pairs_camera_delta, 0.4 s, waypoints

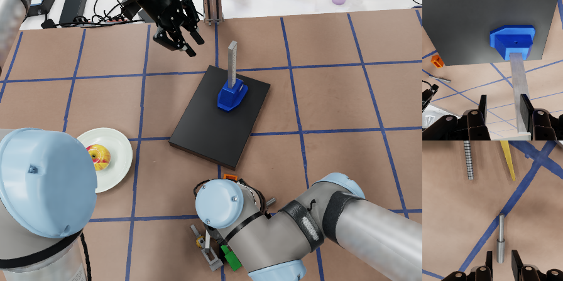R 125 165 745, 36 22 90, -52 -76 39, 24. L -39 -229 719, 58 58 57, 48 -81 34, 40. Camera 808, -5 -41 -91

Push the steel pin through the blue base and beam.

R: position x=+39 y=-17 z=+4 rotation rx=-16.9 ry=-19.7 rz=+10.9 grip=-1 | L: grip=-1
